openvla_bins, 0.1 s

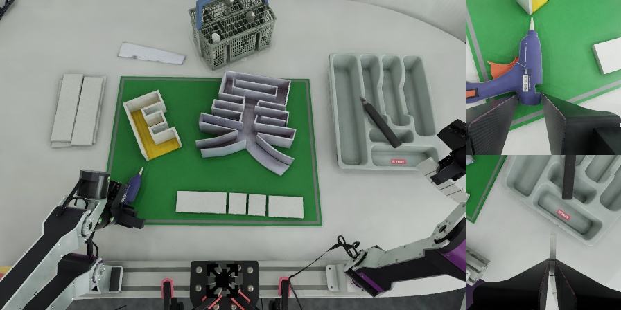R 472 38 741, -2 35 94, 85 -49 20, 7. L -280 133 829, 8 5 100, 95 31 -9, 29. Camera 861, 1 -35 -94

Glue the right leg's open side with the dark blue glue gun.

128 128 128 128 128 128 0 128 128 130 128 128 128 0
